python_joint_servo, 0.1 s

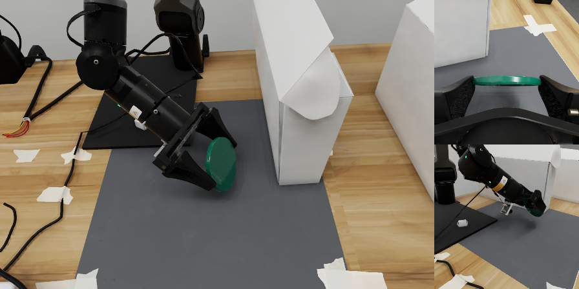R joints -14 107 -49 76 55 34, 360 86 68, 37 72 -58, 93 -34 17, 86. Camera 636 122 446, -64 -8 -77, -2 100 -8
arm.servo_j([-0.248, 1.867, -0.857, 1.321, 0.963, 0.589])
arm.gripper.move(0.086)

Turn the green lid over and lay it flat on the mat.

arm.servo_j([-0.287, 1.921, -0.807, 1.354, 1.023, 0.636])
arm.gripper.move(0.084)
